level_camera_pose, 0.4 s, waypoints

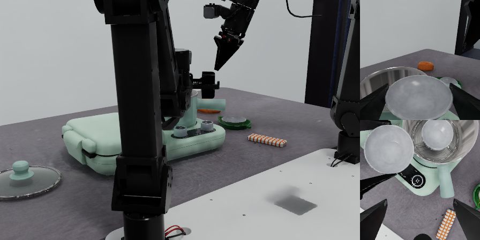R 101 129 974, -35 93 9, 22 -1 97, 87. L 10 168 942, 12 2 99, 99 0 -12, 78. Camera 361, 0 27 96, 100 0 0
R525532494465593509522499597087 L503542486512502599599500488078

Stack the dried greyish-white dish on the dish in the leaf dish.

R506532486477597503512500599088 L503542486512501599599500488065
